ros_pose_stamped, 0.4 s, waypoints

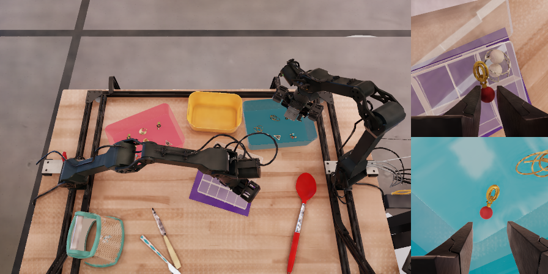R 282 -324 43, 14 -5 -99, 52 85 3, 27. L -22 -92 57, 0 -31 -95, -63 -74 24, 12. Camera -294 14 1052, 41 0 -91, 0 -100 0
right_pose: {position: {x: 0.2821, y: -0.3242, z: 0.0430}, orientation: {x: 0.270, y: 0.960, z: -0.007, w: 0.074}}
right_gripper: {position: 0.0274}
left_pose: {position: {x: -0.0222, y: -0.0925, z: 0.0572}, orientation: {x: 0.931, y: -0.328, z: 0.053, w: 0.149}}
left_gripper: {position: 0.0124}

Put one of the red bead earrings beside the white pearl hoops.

right_pose: {position: {x: 0.2814, y: -0.3253, z: 0.0163}, orientation: {x: 0.271, y: 0.960, z: -0.008, w: 0.074}}
right_gripper: {position: 0.0260}
left_pose: {position: {x: -0.0221, y: -0.0927, z: 0.0405}, orientation: {x: 0.931, y: -0.328, z: 0.054, w: 0.152}}
left_gripper: {position: 0.0049}
